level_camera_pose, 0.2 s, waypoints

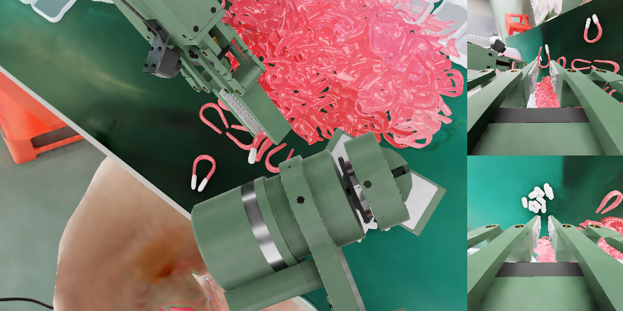R 147 740 231, 19 94 29, -84 0 54, 14. L 31 683 272, 59 64 -48, -51 77 39, 20. Camera 762, 0 94 33, 100 0 0
R537685308519594529416500554014 L508671318559564452449577539020

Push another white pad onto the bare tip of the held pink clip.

R536686306519594529416500554014 L508671318559564452448576538014
